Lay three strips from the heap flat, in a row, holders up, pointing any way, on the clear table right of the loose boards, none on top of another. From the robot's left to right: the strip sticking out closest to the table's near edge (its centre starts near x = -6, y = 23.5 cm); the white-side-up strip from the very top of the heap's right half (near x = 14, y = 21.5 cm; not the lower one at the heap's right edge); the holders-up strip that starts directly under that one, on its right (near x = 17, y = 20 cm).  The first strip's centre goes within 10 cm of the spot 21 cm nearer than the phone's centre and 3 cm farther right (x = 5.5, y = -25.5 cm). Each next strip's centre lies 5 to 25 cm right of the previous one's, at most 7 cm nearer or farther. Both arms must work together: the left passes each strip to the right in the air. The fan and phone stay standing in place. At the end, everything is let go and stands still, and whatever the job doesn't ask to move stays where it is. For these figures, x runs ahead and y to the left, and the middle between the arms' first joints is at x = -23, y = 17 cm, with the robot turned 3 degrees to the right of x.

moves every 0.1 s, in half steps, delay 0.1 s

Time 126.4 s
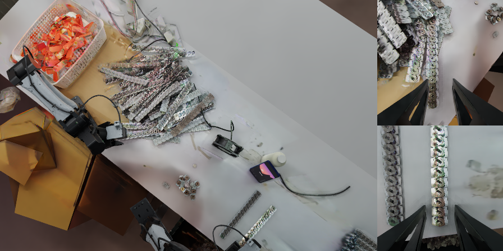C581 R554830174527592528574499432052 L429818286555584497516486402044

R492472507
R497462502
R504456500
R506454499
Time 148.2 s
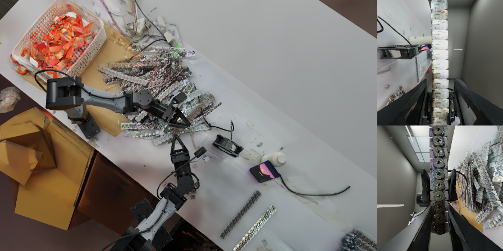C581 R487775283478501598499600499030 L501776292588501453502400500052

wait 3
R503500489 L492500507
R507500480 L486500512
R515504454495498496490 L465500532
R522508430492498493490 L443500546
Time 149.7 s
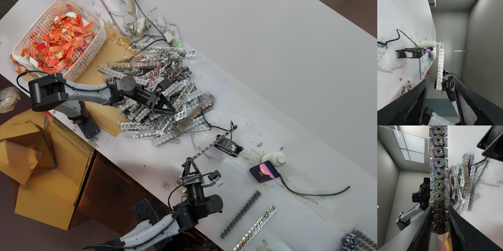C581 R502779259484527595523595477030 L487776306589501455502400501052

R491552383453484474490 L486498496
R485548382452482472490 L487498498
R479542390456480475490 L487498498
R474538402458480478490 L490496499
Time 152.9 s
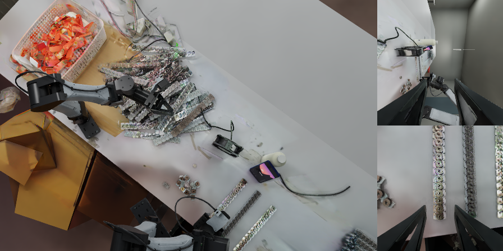C581 R526820202533590530574496433052 L485776305589500454501400501052

R471464505503502514500
R473474506503502514500
R478476506504502511500
R481476504503502510500
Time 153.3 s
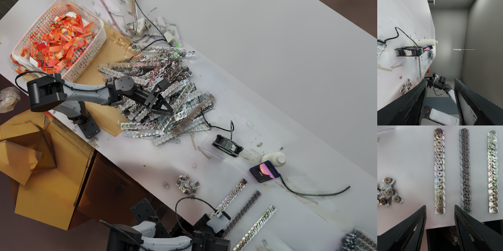C581 R525816202530590531574498433052 L485776305589500454501400501052

R483474503502502508500
R486472503503502505500
R486472503503502505500
R486476503503502505500
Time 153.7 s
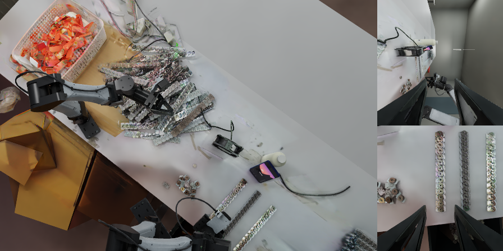C581 R524813202529591531574499433052 L485776305589500454501400501052

R486480503503502505500
R486486503503502505500
R486488503503502505500
R488488502503502505500
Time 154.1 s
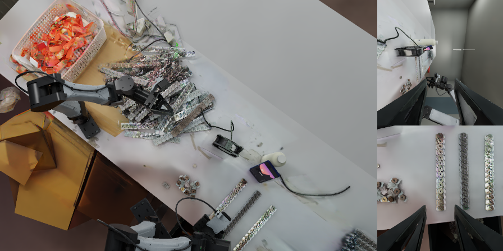C581 R524812202529591531574499433052 L485776305589500454501400501052

R490488503
R490488503
R492490502
R492496502
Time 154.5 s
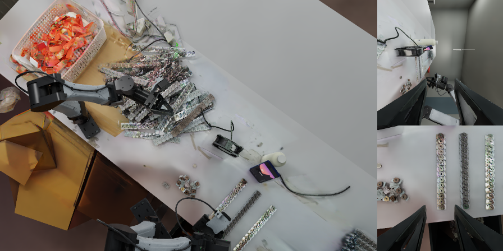C581 R523811202528591531574500433052 L485776305589500454501400501052

R495498503
R498500504
hold
hold
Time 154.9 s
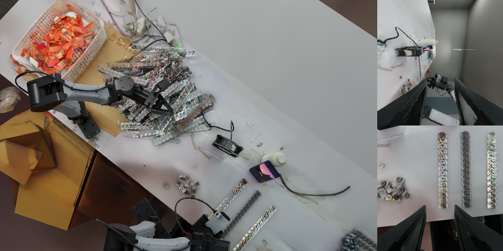C581 R522811202527591531574501433052 L485776305589500454501400501052

hold
hold
hold
hold
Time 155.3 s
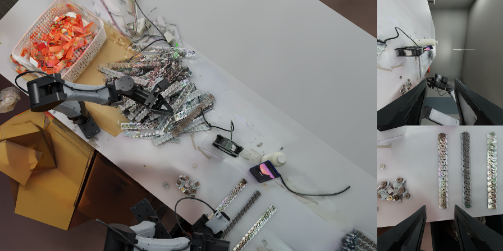C581 R522811203527591532574502433052 L485776305589500454501400501052

hold
hold
hold
hold
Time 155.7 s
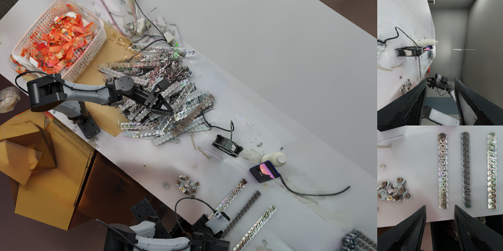C581 R522810203527591532574502433052 L485776305589500454501400501052

hold
hold
hold
hold
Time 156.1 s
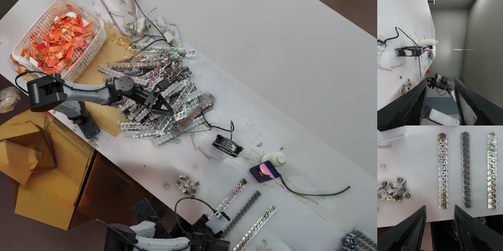C581 R522810203527591532574502433052 L485776305589500454501400501052

done
